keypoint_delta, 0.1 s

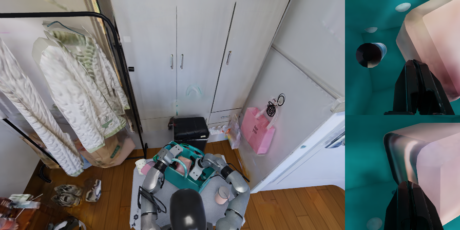R 112 924 412, -46 88 9, -73 -44 53, 0. L 20 914 447, 36 92 17, 66 -12 -74, 0. Camera 1039, 0 74 67, 100 -1 0

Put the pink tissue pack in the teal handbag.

R494494501508504495508506495 L509495498490504505490502505
